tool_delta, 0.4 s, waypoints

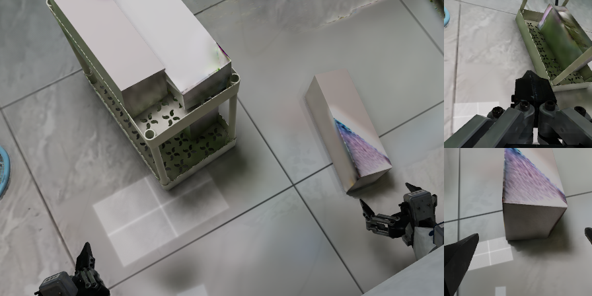R 323 1071 292, -26 62 74, 94 1 33, 100. L -235 967 164, -9 47 88, 88 -37 29, 0. Camera 1185, 0 94 34, 100 0 0

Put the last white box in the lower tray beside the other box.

R503504590498511500501 L500500500
